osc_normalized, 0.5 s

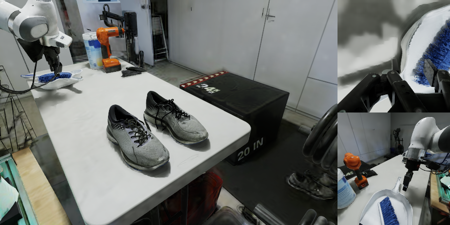R 373 456 103, -1 40 -92, -2 92 40, 42. Camera 145 -606 436, 57 63 -53, 73 -68 -3

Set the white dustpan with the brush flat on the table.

[0.002, 0.094, -0.214, -0.009, -0.002, 0.000, 0.06]
